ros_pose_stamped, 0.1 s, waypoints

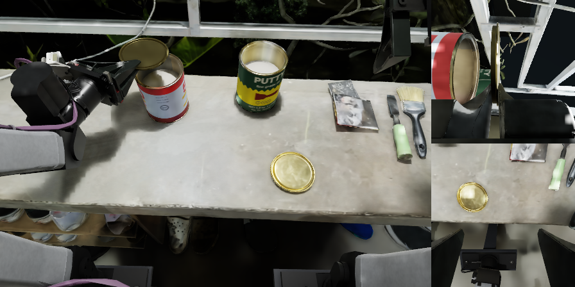R 284 -274 312, 47 0 -88, 2 -100 1, 87. L 406 175 181, 93 -36 -9, 8 -5 100, 6. Camera -9 -7 586, 50 2 -87, 2 -100 -1
right_pose: {position: {x: 0.2839, y: -0.2738, z: 0.3124}, orientation: {x: 0.971, y: 0.010, z: 0.240, w: 0.005}}
right_gripper: {position: 0.0870}
left_pose: {position: {x: 0.4062, y: 0.1748, z: 0.1814}, orientation: {x: 0.612, y: 0.413, z: 0.387, w: 0.552}}
left_gripper: {position: 0.0064}

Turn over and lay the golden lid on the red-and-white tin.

right_pose: {position: {x: 0.2840, y: -0.2737, z: 0.3124}, orientation: {x: 0.971, y: 0.011, z: 0.241, w: 0.004}}
left_pose: {position: {x: 0.3984, y: 0.1651, z: 0.1696}, orientation: {x: 0.623, y: 0.414, z: 0.356, w: 0.560}}
left_gripper: {position: 0.0000}
